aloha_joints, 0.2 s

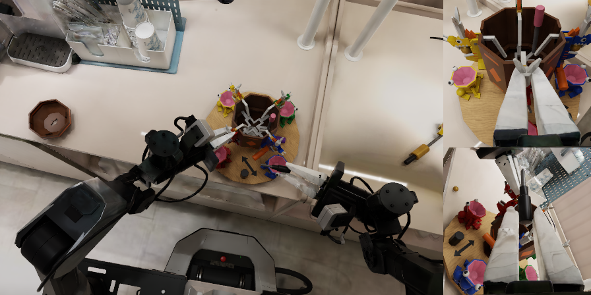R joints 16 106 -32 -65 56 -55, 334 -86 245, 32 94 -9, 70 -17 70, 12. L joints -28 114 -47 -53 -18 6, 412 54 196, 65 -69 -31, -73 -69 0, 10. Camera 164 24 935, 27 5 -96, 17 -99 0
[-0.489, 1.987, -0.812, -0.919, -0.310, 0.101, 0.10, 0.271, 1.846, -0.567, -1.142, 0.975, -0.961, 0.12]

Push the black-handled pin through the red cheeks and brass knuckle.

[-0.489, 1.990, -0.813, -0.913, -0.310, 0.097, 0.00, 0.271, 1.846, -0.567, -1.142, 0.975, -0.961, 0.00]
